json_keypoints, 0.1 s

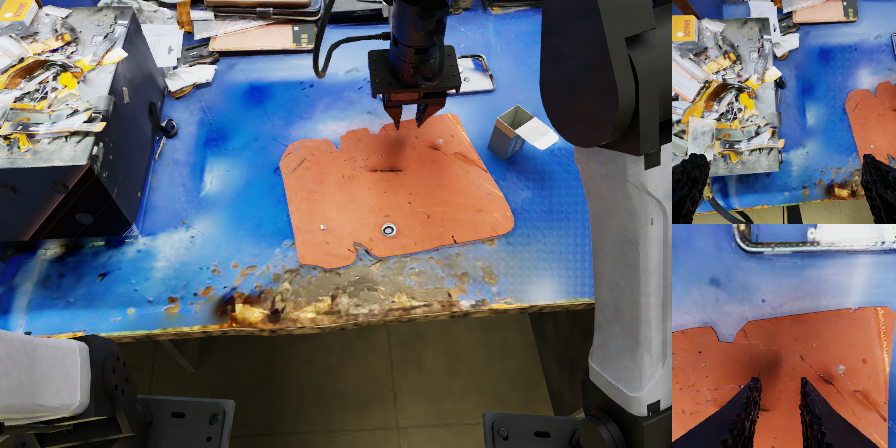R 397 -53 45, 6 0 -100, 10 -99 1, 27. L 275 273 318, 49 -1 -87, 0 -100 1, 94. Camera -82 -3 545, 53 6 -85, 6 -100 -3
{"right": {"points": [389.5, -52.4, 164.3, 394.2, -29.6, 44.3, 398.9, -76.0, 44.7]}, "left": {"points": [215.8, 274.5, 422.2, 275.4, 216.4, 318.6, 274.9, 330.4, 317.2]}}

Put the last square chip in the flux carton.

{"right": {"points": [354.4, -27.2, 188.6, 362.9, -3.0, 69.1, 365.9, -49.4, 69.0]}, "left": {"points": [215.7, 274.5, 422.3, 275.3, 216.5, 318.7, 274.8, 330.4, 317.3]}}
